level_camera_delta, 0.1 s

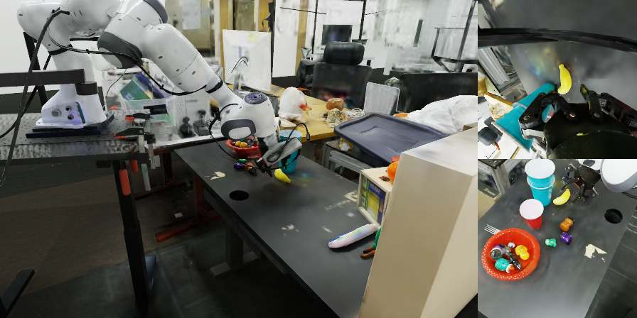R 150 505 1041, 29 89 36, -86 40 -31, 59. Camera 548, 0 40 92, 100 -1 0

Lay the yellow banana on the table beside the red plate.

R514515505500500497500
